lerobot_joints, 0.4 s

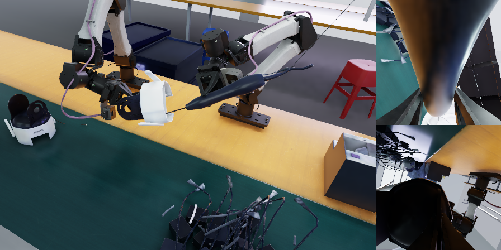R joints 18 109 68 -26 -71 95, 314 -9 156, -17 94 -30, -91 -27 -31, 3. L joints -41 45 23 -2 -50 -86, 274 211 219, 95 19 -26, 31 -33 89, 35. Camera 881 421 580, -75 -32 -58, -44 90 7
{"right_j1.pos": 18.1, "right_j2.pos": 109.4, "right_j3.pos": 68.1, "right_j4.pos": -25.5, "right_j5.pos": -71.2, "right_j6.pos": 95.2, "right_grip.pos": 3, "left_j1.pos": -40.8, "left_j2.pos": 45.3, "left_j3.pos": 23.3, "left_j4.pos": -1.7, "left_j5.pos": -49.6, "left_j6.pos": -85.6, "left_grip.pos": 39}

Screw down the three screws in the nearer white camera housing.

{"right_j1.pos": 18.1, "right_j2.pos": 109.4, "right_j3.pos": 68.1, "right_j4.pos": -25.5, "right_j5.pos": -71.2, "right_j6.pos": 95.2, "right_grip.pos": 0, "left_j1.pos": -41.7, "left_j2.pos": 45.7, "left_j3.pos": 23.2, "left_j4.pos": -0.5, "left_j5.pos": -48.7, "left_j6.pos": -86.4, "left_grip.pos": 0}
